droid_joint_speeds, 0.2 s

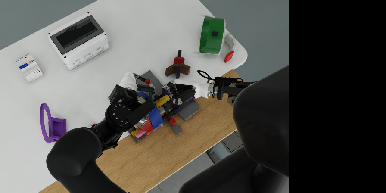R joints 24 -16 35 47 -44 19 22, 406 -71 97, -4 89 45, 100 6 -4, 19, tips -110 117 151, -123 162 166, -106 114 121, -122 112 104, -143 110 95. L joints -89 9 19 -80 6 29 24, 445 -28 204, 3 -90 -44, 92 20 -33, 15, tips 48 118 186, 51 170 197, 52 125 145, 71 130 131, 93 133 126. Camera 27 244 1173, 36 -22 -91, -52 -85 0

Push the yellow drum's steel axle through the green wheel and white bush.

[0.00, -0.01, 0.00, 0.00, 0.00, 0.01, 0.00, 0.84, 0.000, 0.000, 0.000, 0.000, 0.000, 0.000, 0.000, 0.000, 0.000, 0.000, 0.000, 0.000, 0.000, 0.000, 0.000, 0.00, 0.00, 0.00, 0.00, 0.00, 0.00, 0.00, 1.00, 0.000, 0.000, 0.000, 0.000, 0.000, 0.000, 0.000, 0.000, 0.000, 0.000, 0.000, 0.000, 0.000, 0.000, 0.000]
